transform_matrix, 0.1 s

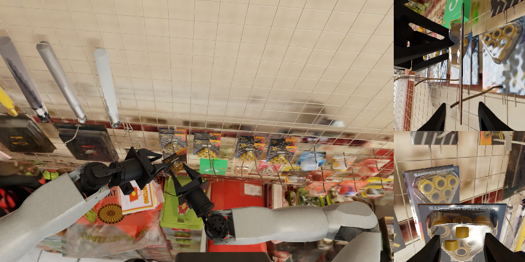R 461 105 498, 84 55 -1, -55 84 1, 42. L 454 148 580, 47 -70 -54, 83 56 0, 33. Camera 79 53 1434, 49 -1 -87, 0 -100 1
right matrix: -0.010 -0.549 0.836 0.461 0.005 0.836 0.549 0.105 -1.000 0.010 -0.006 0.498; gripper: 0.042
left matrix: -0.297 0.832 0.469 0.454 0.447 0.555 -0.701 0.148 -0.844 0.002 -0.536 0.580; gripper: 0.033

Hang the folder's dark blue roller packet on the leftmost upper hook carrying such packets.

right gripper: 0.015
left matrix: -0.297 0.833 0.467 0.444 0.447 0.553 -0.703 0.161 -0.844 0.000 -0.537 0.594; gripper: 0.035
